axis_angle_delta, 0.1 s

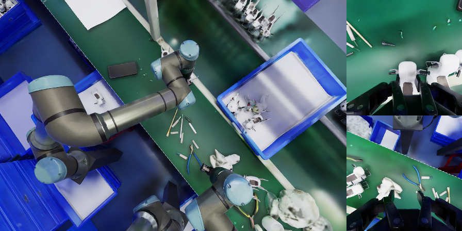R 355 -314 215, 0 0 -100, -3 100 0, 59. L 703 26 88, -1 1 -100, 57 82 0, 37. Camera 376 -88 1014, 13 6 -99, 51 -86 1

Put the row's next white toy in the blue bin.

right position: 0.0 0.0 0.0; gripper: 6.0
left position: -0.3 0.0 3.2; rotation: -0.64 -0.76 -0.11 0.3; gripper: 0.0
